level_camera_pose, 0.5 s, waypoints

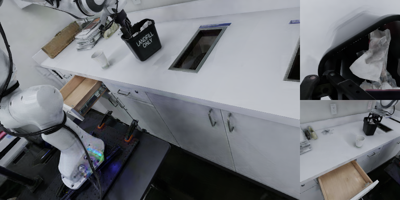R -277 393 939, 8 99 9, -3 -9 100, 80. Camera 533, -29 66 69, 91 41 0
R431598485508599509497491600080

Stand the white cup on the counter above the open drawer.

R428586481508599510497490600080
